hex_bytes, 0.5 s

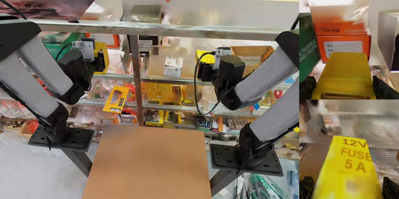R 250 430 563, 1 21 98, 100 2 -1, 76. L -231 393 599, -1 1 100, 100 6 0, 63. Camera 851, 0 76 65, 100 0 0

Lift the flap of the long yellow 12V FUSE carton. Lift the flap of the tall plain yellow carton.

8A88377DD90682EC1C36287683D801806852C2258A
